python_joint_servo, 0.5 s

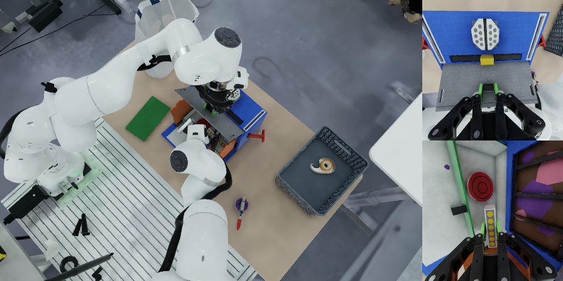R joints 19 11 18 -127 -65 157 3, 527 -40 66, 59 8 -80, 81 -2 59, 23. L joints -43 37 20 -47 -17 75 -29, 546 13 258, -18 0 -98, -3 -100 0, 27. Camera 255 -259 1183, 21 20 -96, 68 -73 0
right.servo_j([0.333, 0.186, 0.307, -2.220, -1.141, 2.740, 0.060])
right.gripper.move(0.023)
left.servo_j([-0.756, 0.654, 0.353, -0.823, -0.298, 1.302, -0.513])
left.gripper.move(0.027)

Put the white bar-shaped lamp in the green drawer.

right.servo_j([0.336, 0.238, 0.289, -2.183, -1.192, 2.754, 0.091])
right.gripper.move(0.000)
left.gripper.move(0.000)
